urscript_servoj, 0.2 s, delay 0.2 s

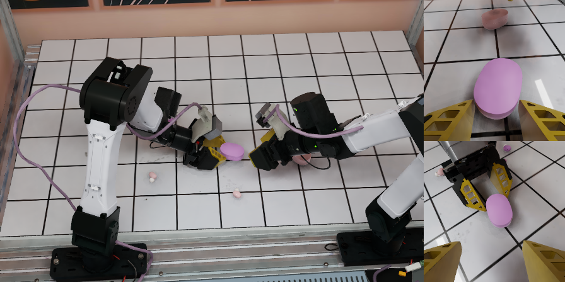R joints 38 76 24 13 -16 -6, 237 -60 89, 42 69 -59, 81 -57 -9, 60. L joints -24 117 48 15 57 52, 288 25 24, -6 -90 -44, -100 8 -2, 38. Camera -672 116 1124, 67 -5 -74, -7 -100 0
servoj([0.6612, 1.3194, 0.4264, 0.2335, -0.2819, -0.1064]) # right
rq_move(89) # right
servoj([-0.4216, 2.0459, 0.8349, 0.2548, 1.0036, 0.9008]) # left
rq_move(152) # left

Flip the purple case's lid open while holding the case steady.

servoj([0.6767, 1.4460, 0.4268, 0.3624, -0.2697, -0.0958]) # right
rq_move(86) # right
servoj([-0.4045, 2.0647, 0.8381, 0.2067, 1.0758, 0.9833]) # left
rq_move(181) # left
